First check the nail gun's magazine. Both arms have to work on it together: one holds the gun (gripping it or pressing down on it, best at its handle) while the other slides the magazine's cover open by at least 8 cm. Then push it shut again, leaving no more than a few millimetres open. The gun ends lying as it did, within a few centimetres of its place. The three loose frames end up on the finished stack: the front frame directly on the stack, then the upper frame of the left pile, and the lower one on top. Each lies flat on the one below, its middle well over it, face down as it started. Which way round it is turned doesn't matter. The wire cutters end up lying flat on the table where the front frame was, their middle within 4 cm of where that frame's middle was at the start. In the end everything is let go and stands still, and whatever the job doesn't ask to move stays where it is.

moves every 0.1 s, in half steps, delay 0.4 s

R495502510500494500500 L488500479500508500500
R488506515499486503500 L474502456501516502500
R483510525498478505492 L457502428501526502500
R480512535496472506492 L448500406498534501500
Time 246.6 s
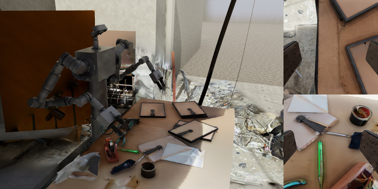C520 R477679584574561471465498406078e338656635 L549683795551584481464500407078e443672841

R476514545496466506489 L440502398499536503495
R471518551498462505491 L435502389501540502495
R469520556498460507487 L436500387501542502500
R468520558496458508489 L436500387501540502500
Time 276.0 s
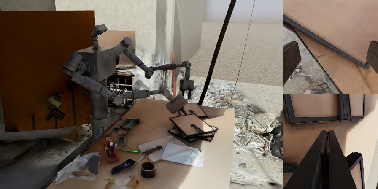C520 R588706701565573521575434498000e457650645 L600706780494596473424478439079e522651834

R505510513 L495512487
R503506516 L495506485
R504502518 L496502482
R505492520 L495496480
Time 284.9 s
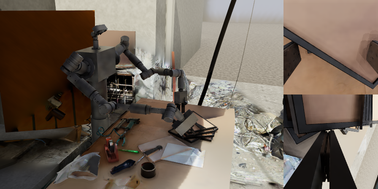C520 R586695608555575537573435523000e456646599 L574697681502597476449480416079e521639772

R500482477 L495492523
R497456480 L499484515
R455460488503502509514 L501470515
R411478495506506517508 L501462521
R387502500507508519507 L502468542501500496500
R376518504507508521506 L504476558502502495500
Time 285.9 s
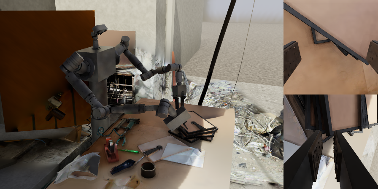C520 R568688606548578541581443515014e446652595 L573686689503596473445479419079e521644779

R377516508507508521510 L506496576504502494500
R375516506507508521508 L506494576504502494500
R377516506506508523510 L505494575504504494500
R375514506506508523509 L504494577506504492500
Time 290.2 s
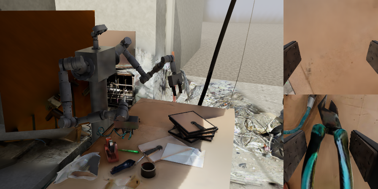C520 R480700619505585552599501489052e396672599 L576680744519597483436499423079e516658815

R517494547
R526490580500496500500
R534488602500494500500
R537488616500494500500
R538490620500494500500
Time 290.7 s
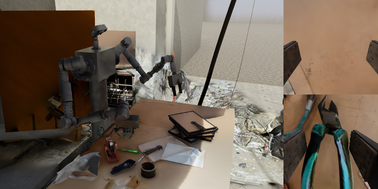C520 R481699622505585552599501488052e398672601 L576680744519597483436499423079e516658815

R541494621
R542498623501494497500
R540500626501494497500
R539504622500496500500
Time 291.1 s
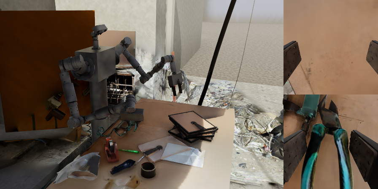C520 R488697643503586551600502492052e406674609 L576680744519597483436499423079e516658815

R540506619500496500500e548490546
R542506623500494500500e551486548
R541508621
R539508622500496500500
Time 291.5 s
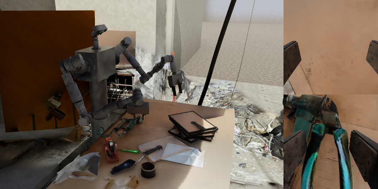C520 R497697669502586552600501495052e416674621 L576680744519597483436499423079e516658815

R538506624502494499500
R539508622
R539508622500496500500
R540504624499494498500
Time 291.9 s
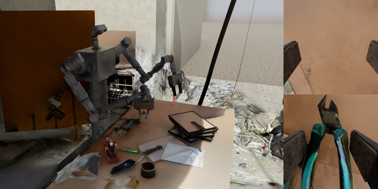C520 R506700695500586551600501498052e426671633 L576680744519597483436499423079e516658815

R537510616e562454544
R536514614500496500500e562448542
R530528589
R519538565
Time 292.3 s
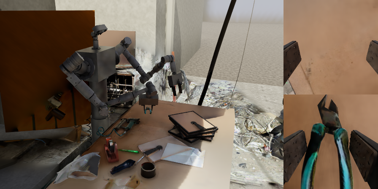C520 R515702721499586552600501501052e437665645 L576680744519597483436499423079e516658815

R512538540
R506540523
R505530515
R502522512
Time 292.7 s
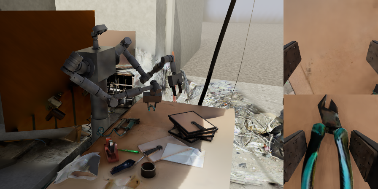C520 R521707742498586552600500503052e447656654 L576680744519597483436499423079e516658815

R500510506
Re507496495
Re509496495
hold
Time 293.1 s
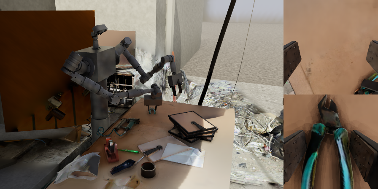C520 R523715746498586551600501503052e449653657 L576680744519597483436499423079e516658815

hold
hold
hold
R500500500500498500518
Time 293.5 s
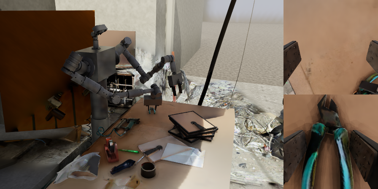C520 R522715748498585552600500504052e449653657 L576680744519597483436499423079e516658815

R500500500500498500518
R500500500500500500507
hold
hold
hold
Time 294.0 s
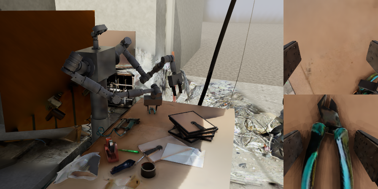C520 R522715748498585552600500504066e449653657 L576680744519597483436499423079e516658815

R501472497
R501442497
R503418478
R502404459
R502424463
R501452474
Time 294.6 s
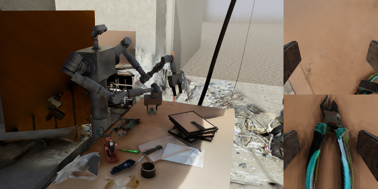C520 R522712747497586552600501504070e450653656 L576680744519597483436499423079e516658815

R504476486
R502494495
hold
hold
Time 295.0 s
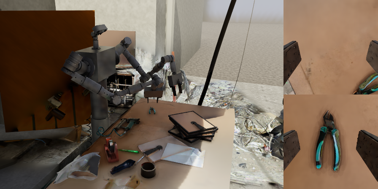C520 R523694741498585552600500504070e452652653 L576680744519597483436499423079e516658815

hold
hold
hold
hold
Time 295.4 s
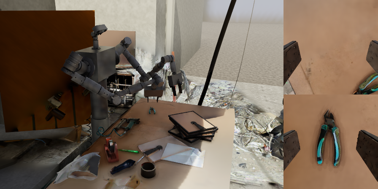C520 R523693740498586552600500504070e452652652 L576680744519597483436499423079e516658815

hold
hold
hold
hold
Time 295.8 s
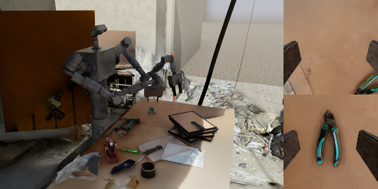C520 R523693740498586552600500504070e452652652 L576680744519597483436499423079e516658815

hold
hold
hold
hold
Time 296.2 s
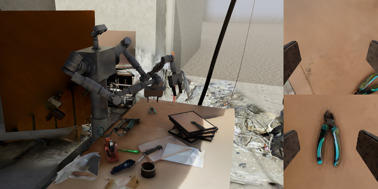C520 R523693740498586552600500504070e452652652 L576680744519597483436499423079e516658815

done
